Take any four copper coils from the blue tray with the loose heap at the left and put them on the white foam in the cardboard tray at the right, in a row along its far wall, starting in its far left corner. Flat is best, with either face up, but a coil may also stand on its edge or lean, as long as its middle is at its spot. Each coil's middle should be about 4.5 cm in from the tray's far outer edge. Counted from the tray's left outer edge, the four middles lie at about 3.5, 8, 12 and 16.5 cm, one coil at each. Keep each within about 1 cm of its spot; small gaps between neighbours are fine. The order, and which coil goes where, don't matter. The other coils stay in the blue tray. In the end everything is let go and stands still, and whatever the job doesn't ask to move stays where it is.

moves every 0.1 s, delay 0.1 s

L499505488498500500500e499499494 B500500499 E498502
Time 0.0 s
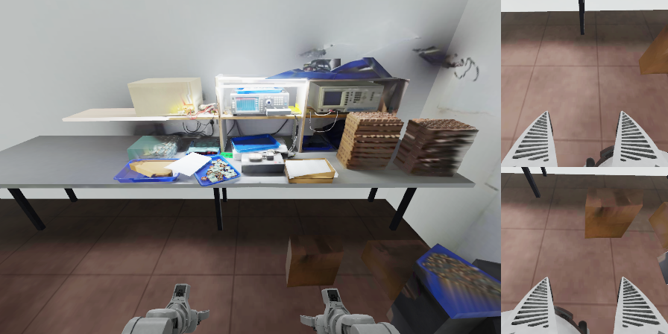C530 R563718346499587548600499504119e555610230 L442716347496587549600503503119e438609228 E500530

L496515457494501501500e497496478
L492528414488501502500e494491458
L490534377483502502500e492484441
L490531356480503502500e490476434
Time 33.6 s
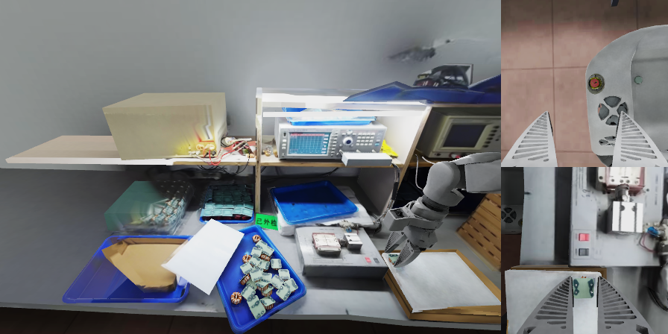C530 R621651361495600507501494600044e629528279 L438729262494599510599506492119e432592193 E500530

R501486500
R501485500
R501484500
R501489500
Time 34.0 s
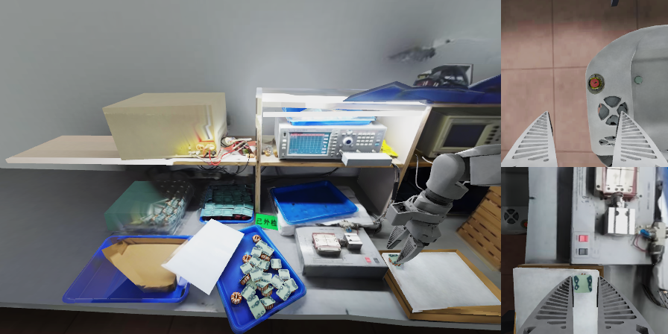C530 R621645361495600506501494600044e630526278 L438729262494599510599506492119e432592193 E500530

R501495500
R502499499
R502500498
R502501498
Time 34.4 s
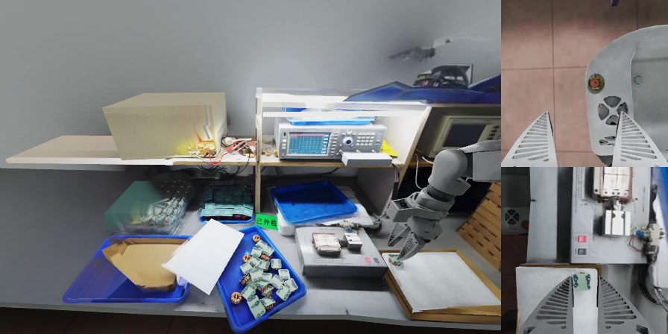C530 R621644362495600507501493600044e630525277 L438729262494599510599506492119e432592193 E500530

hold
hold
R497499504e498498504
R487494516502500500500e495495511
R470488533504501501500e490490520
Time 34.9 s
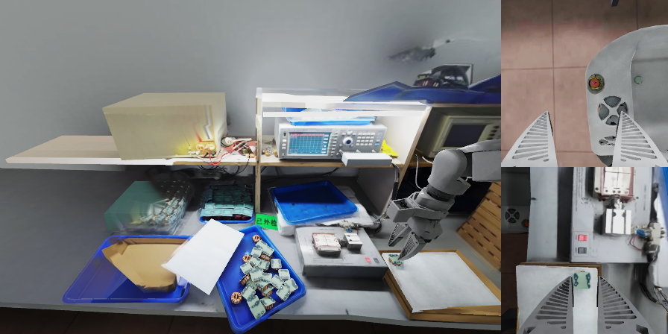C530 R618642366495600508502492600044e628523281 L438729262494599510599506492119e432592193 E500530

R452483548507502502500e484487530
R437482553508502502500e478484537
R420482553507502502500e470484543
R404486547506501503500e460485548
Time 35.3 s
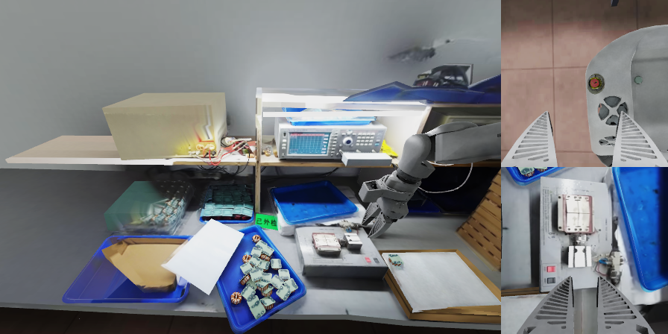C530 R596634385492598518506482598044e620519293 L438729262494599510599506492119e432592193 E500530

R391495533504500503500e452488548
R383502515e444491547
R377511494499499501500e437496544
R379520471496498500500e432501538
